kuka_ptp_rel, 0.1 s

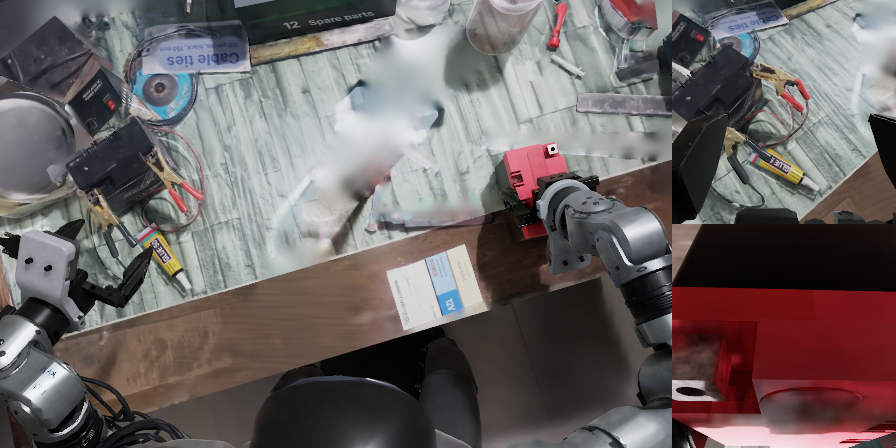R joints -53 -63 43 9 -98 -53 11, 325 -214 51, 41 12 -91, -26 97 1, 70. L joints -5 48 54 -42 1 85 -82, 220 286 194, 75 -30 -59, -34 -94 5, 82. Camera 159 1 864, 13 6 -99, 4 -100 -5

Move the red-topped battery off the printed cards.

R: PTP_REL {A1 -0.69, A2 -0.36, A3 -0.28, A4 -0.75, A5 0.66, A6 -0.94, A7 0.76}
R: GRIP(28.6)
